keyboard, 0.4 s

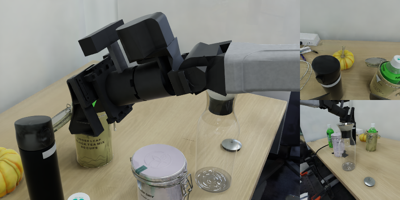R -112 342 559, -82 40 41, 44 -2 90, 74. Camera 555, 0 48 88, 100 0 0

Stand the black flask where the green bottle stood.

> a14 f6 s29 k1 q2 l1
